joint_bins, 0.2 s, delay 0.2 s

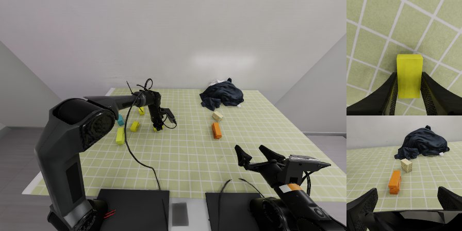R joints 1 -2 4 3 16 2, 183 -288 131, 97 4 -25, 2 -100 -7, 100. L joints -24 120 -88 -3 61 42, 372 113 25, 0 0 -100, -92 -39 0, 29. Camera 16 28 504, 68 -1 -73, -1 -100 1

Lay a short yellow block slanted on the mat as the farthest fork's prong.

128 128 128 128 128 128 255 128 128 128 128 128 128 0
